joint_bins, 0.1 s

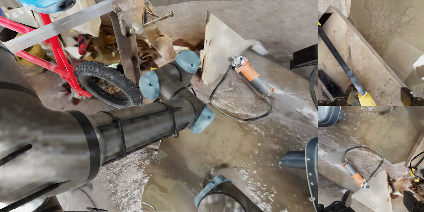R joints 44 -126 109 -94 -71 -42, 372 -341 525, 47 -1 -88, 0 100 -1, 88. L joints 41 -67 106 -116 -82 -174, 461 -3 134, -5 26 -97, -83 -55 -10, 80. Camera 79 -2 850, 50 1 -87, 1 -100 -1

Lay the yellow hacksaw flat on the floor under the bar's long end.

128 128 128 128 128 128 255 131 131 125 131 126 123 195
